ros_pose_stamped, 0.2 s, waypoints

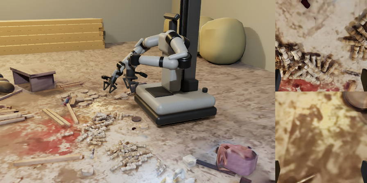R 392 -406 113, 54 17 -83, 33 -94 2, 89. L 364 189 323, 3 2 -100, -2 100 2, 90. Camera 833 1718 890, -30 -89 -34, -95 32 0
right_pose: {position: {x: 0.3917, y: -0.4056, z: 0.1134}, orientation: {x: -0.942, y: -0.161, z: -0.292, w: 0.041}}
right_gripper: {position: 0.0889}
left_pose: {position: {x: 0.3644, y: 0.1886, z: 0.3226}, orientation: {x: -0.009, y: 1.000, z: 0.011, w: 0.016}}
left_gripper: {position: 0.0896}

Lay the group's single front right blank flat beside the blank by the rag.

right_pose: {position: {x: 0.3933, y: -0.4658, z: 0.1051}, orientation: {x: -0.960, y: -0.023, z: -0.280, w: 0.002}}
right_gripper: {position: 0.0898}
left_gripper: {position: 0.0894}
